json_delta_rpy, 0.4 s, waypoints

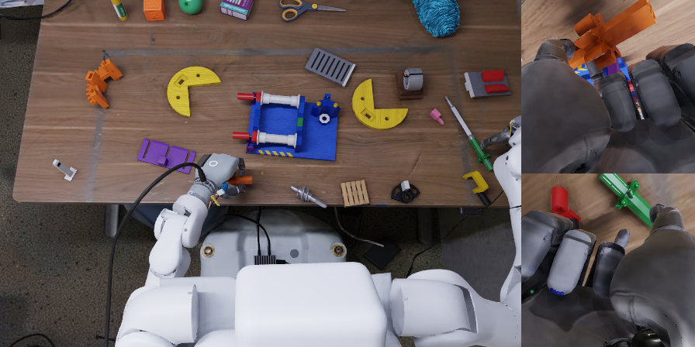R 422 -569 69, -16 28 -95, -33 89 32, 35, tips -59 -146 230, -57 -189 230, -25 -142 130, -7 -150 124, 12 -154 121. L 337 93 75, 1 -26 -97, 100 6 -1, 17, tips -51 152 225, -52 178 226, -20 146 129, -1 148 123, 18 153 118. Camera -14 54 1279, 29 -1 -96, -2 -100 0

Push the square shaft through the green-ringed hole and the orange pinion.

{"right": {"position": {"x": -1.2, "y": -5.5, "z": -1.5}, "rotation": {"roll": 0.1, "pitch": 0.5, "yaw": -0.5}, "grip": 0.39, "thumb": {"thumb_x": 0.3, "thumb_y": -0.7, "thumb_z": -0.2}, "index": {"index_x": 0.1, "index_y": 0.3, "index_z": -0.1}}, "left": {"position": {"x": -0.1, "y": 0.0, "z": 0.0}, "rotation": {"roll": 0.0, "pitch": -0.1, "yaw": 0.0}, "grip": 0.00, "index": {"index_x": 0.0, "index_y": -0.1, "index_z": 0.0}}}
